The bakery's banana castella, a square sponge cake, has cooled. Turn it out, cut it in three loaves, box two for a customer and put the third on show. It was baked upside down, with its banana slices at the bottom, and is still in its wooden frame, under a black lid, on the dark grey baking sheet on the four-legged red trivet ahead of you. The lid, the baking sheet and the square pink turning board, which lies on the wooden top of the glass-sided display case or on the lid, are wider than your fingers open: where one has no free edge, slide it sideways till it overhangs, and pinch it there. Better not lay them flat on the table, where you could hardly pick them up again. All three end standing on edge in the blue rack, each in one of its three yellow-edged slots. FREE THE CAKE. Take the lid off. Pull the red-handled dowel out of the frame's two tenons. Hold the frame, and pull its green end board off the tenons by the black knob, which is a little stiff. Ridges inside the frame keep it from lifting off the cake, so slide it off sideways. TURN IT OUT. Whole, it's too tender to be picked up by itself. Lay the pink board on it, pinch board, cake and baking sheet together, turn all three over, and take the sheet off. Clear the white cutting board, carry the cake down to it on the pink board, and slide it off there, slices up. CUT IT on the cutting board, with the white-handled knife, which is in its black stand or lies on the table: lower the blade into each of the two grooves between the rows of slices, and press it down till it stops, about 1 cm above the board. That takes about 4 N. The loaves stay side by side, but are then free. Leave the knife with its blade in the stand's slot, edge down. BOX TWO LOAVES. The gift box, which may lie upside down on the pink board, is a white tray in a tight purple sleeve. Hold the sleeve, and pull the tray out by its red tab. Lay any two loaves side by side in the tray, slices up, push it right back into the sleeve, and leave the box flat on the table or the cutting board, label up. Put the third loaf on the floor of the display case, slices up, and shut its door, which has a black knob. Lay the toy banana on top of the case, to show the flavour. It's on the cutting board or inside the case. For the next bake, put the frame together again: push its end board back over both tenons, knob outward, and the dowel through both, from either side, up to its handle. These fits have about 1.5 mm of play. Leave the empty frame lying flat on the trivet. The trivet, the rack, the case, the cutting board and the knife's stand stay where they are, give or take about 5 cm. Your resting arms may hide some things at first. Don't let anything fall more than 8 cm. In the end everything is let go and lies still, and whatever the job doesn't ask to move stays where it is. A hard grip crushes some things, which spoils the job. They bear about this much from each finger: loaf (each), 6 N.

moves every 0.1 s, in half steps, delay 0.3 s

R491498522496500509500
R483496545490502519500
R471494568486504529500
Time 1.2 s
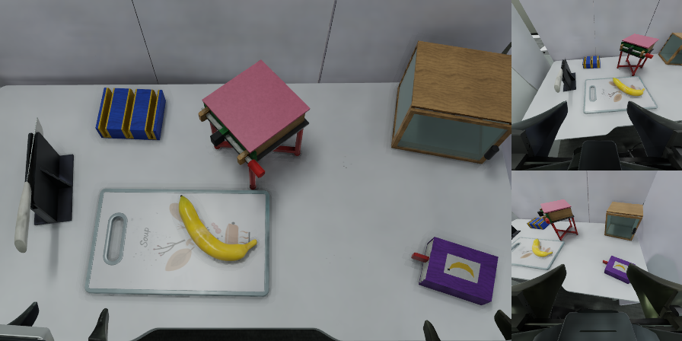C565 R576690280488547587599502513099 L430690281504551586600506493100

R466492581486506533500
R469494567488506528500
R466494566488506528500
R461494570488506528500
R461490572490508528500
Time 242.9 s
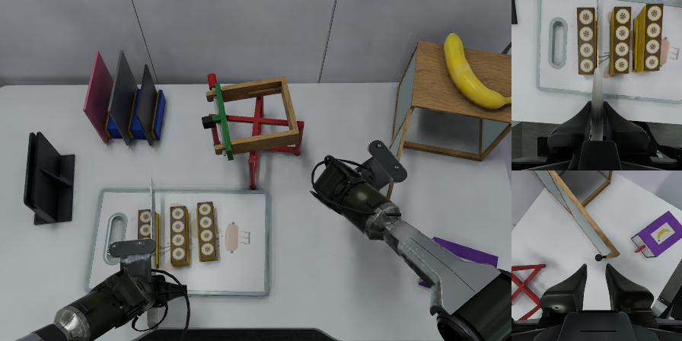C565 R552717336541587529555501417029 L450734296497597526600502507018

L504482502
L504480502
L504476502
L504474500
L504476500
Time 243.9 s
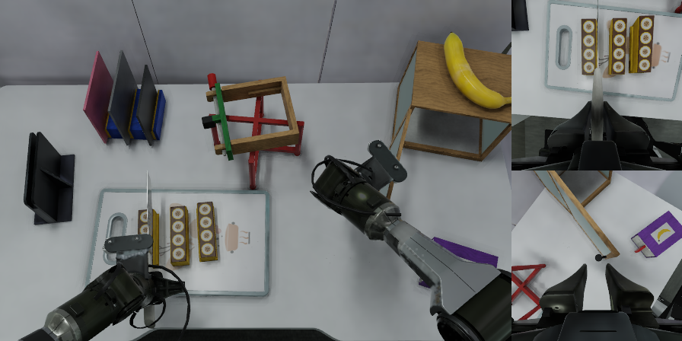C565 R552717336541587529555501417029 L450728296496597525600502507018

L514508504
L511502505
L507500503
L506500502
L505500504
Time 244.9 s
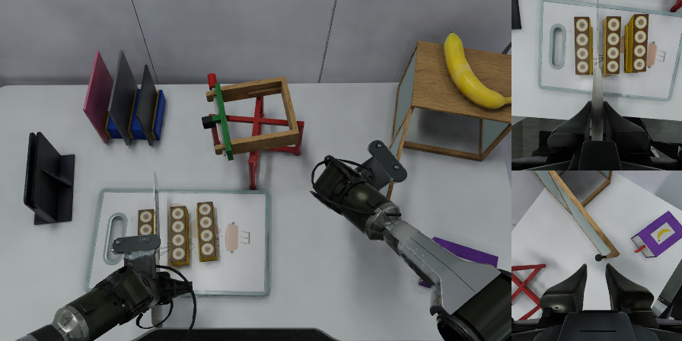C565 R552717336541587529555501417029 L453729297497597525600502507018

hold
R488500503500496504500 L478486517499498502490
R475500507500490511500 L457474534500496504490
R475500507500488511500 L457472534
R467500510500484515500 L452466536500498504490
R465498511501482518500 L443464537498496506490
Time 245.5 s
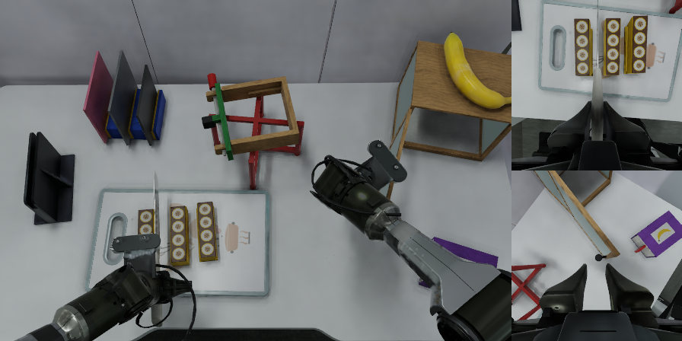C565 R552717336540587529556502417029 L452728298497597526600502507018

R460498513503480519500 L436458542498496506490
R471498512503486514500 L454466531
R472502514502484516500 L451468527
R471504516501482518500 L444468529497498501490
R466504518502478520500 L435464535497498503490
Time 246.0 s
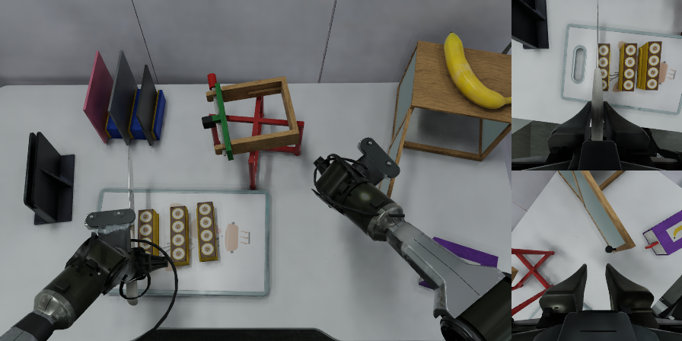C565 R545717337528590532564507424029 L441722306492596525599506509018

R473506512502482516500 L449470528
R476508511504482517500 L447472527
R476514511504480517500 L441472527496498498490
R472516514503478519500 L430468531
R478514510502482516500 L448474526
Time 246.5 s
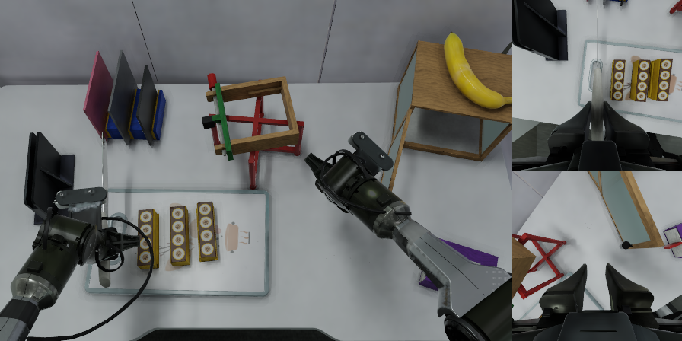C565 R539717340514592536571516432029 L430717313489596524599508510018

R478514510504482517500 L447474523
R478518510506480518500 L439474522
R475520513507476518500 L426470525
R480514511506482516500 L444476520
R476514510507480514508 L444480520501500494490
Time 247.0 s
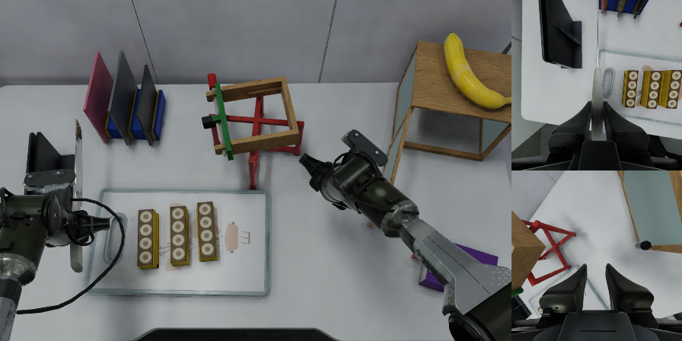C565 R534719342498592538577526442029 L417712318490597523599508511018

R475518509508478517508 L438480519501500492490
R470522509512476518500 L425478523501500492490
R464532509518472519500 L422480521503502493490
R456538505523470516500 L420484520503502493490
R470532505519478510500 L447488512503502493490
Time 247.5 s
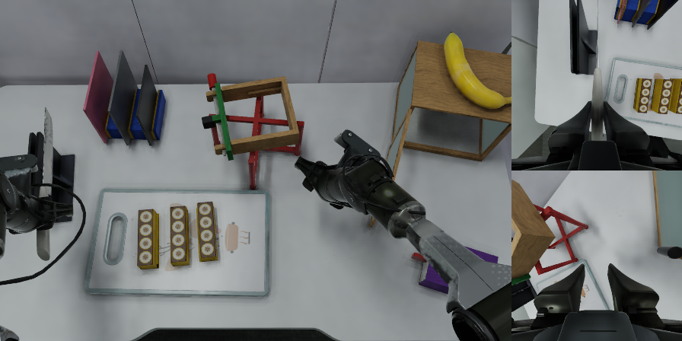C565 R529722344481589541582537456036 L403709323492597522599506512018

R470536500524484504509 L475490507502502494490
R462540497533484499509 L497492503
R451546488541482496500 L505492504
R447548482546484494500 L505492504
R443538476549486492500 L505492504
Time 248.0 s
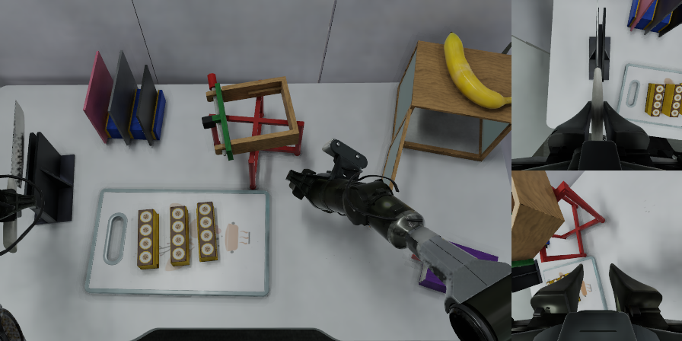C565 R521727345466581549583550476043 L390708325494597523599503511018

R441530475548490490500 L503494503
R437516473546494483500 L501496503
R435508470544498478500
R460504481532502481500
R461496479528506479500
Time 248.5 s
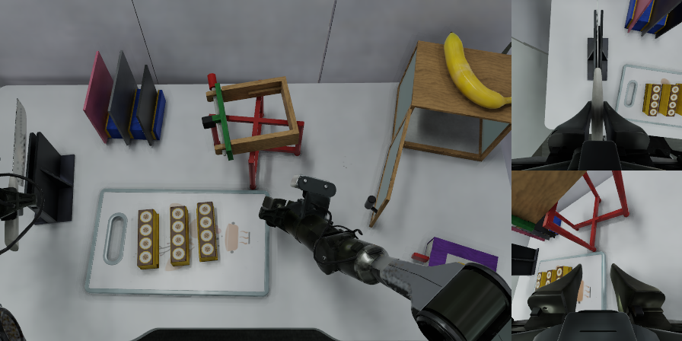C565 R508734340462564566587549502045 L391707326496597523599502511018

R453486478529508478500
R454486476527508477500
R455486468525510476500
R453484463527510472500
R458486465526512474500
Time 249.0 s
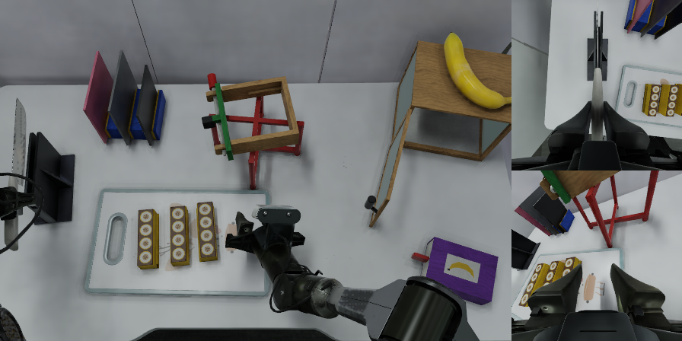C565 R495734333469553579593536512045 L391707326496597524599501511018

R462486462524510475500
R467488464523510477500
R472490469520510478500
R480492474517508481500
R485494479515508485500
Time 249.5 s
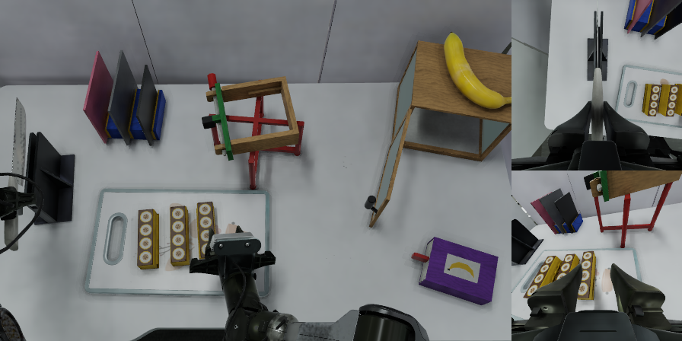C565 R483730325479543588597520514045 L391707326496597524599501511018

R490496483512506488500
R495498487511506489500
R497498488508506491500
R497498488508506491500
R497498488508506491500
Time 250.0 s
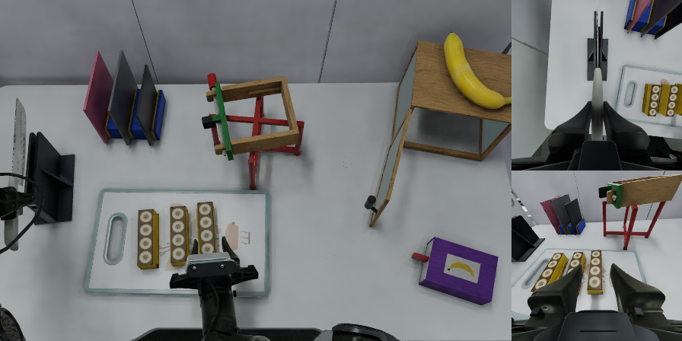C565 R478728320485536592599510512045 L391707326496597524599501511018

R497498488508504491500
R499500491506504492500
R503502497505504493500
R506502501504504495500
R508502501504504495500
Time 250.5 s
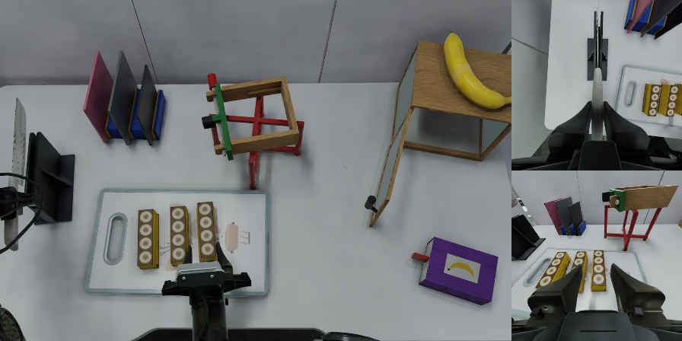C565 R475727317488533594599505511045 L391707326496597524599501511018

R506502501
R506502501
R506502501
hold
hold
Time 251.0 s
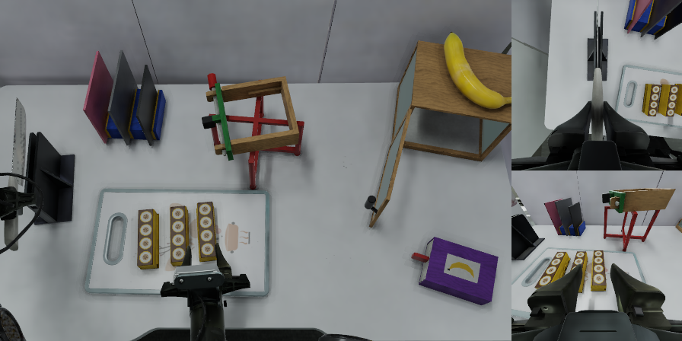C565 R475727317489532594599504510045 L391707326496597524599501511018

hold
hold
R498520514 L500506500498502499490
R496538529 L500514500496504500490
R494546534 L500518500494504499490
R492544540 L501518503494502499490
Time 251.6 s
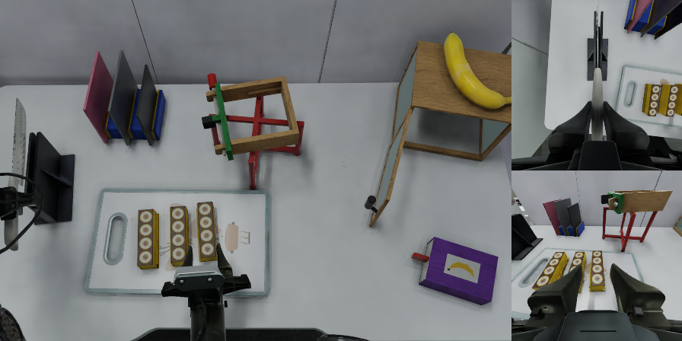C565 R476727317491531595600502509045 L391707326496597523599501511018

R489536530 L499518502493502501490
R490530524 L499516502491500501490
R490526519 L499516502491502501490
R490524518 L501516503491500501490
R489524515 L502516501491500501490
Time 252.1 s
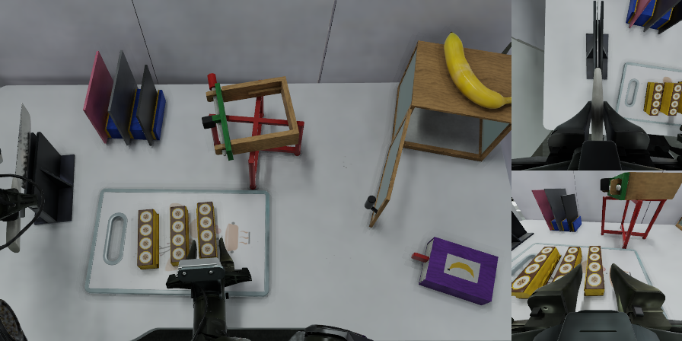C565 R476736322492531595600500508045 L391710326498598520599500510018

R489524515 L502516501491500501490
R491516511 L502514501489500500490
R492508508 L502514501489500500490
R493502506 L502512501489500500490
R493500506 L502512501489502500490
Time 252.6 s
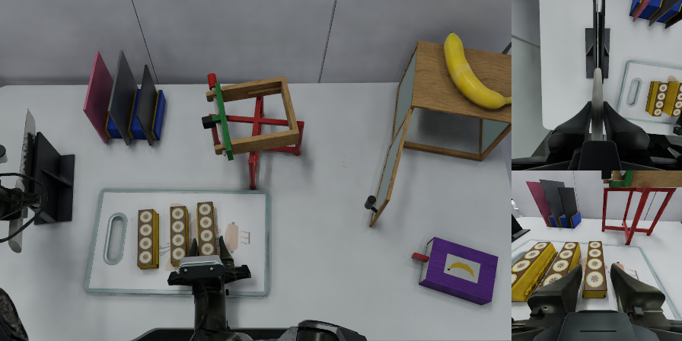C565 R476741324492531595600500508045 L390713327498599515600500510018

R493500506498498504486 L502514501488502502490
R494500504498498504486 L503514499488500502490
R497500503499498502493 L503510499493500501490
L503504499
R500480500
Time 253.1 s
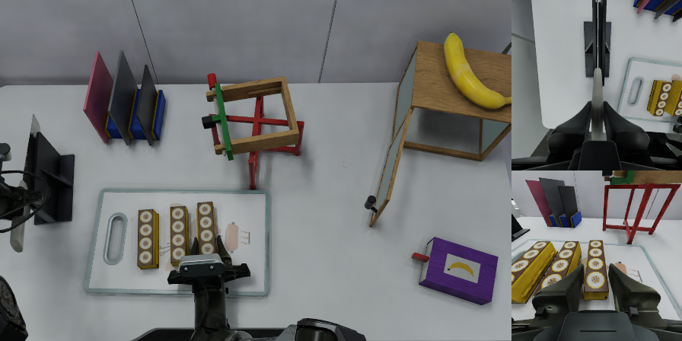C565 R475742325491531595600501509036 L390716328499600508600500509018

R501458498
R506442501
R515436500
R536442502502504496500
R555448504502504496500
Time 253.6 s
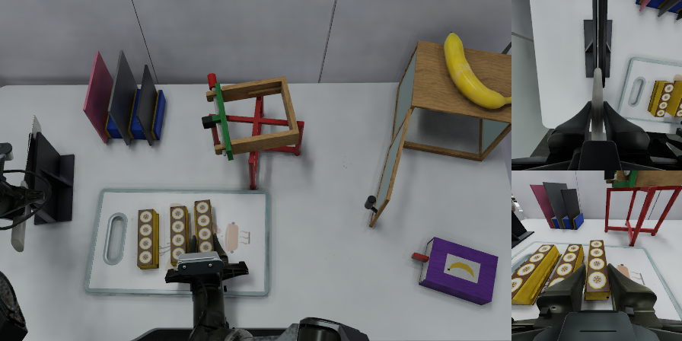C565 R474739325489531594599503510033 L390717328499600507600501510018

R573450507502504494500
R582450511504504495500
R574454510
R571452511
R574450510504502500500
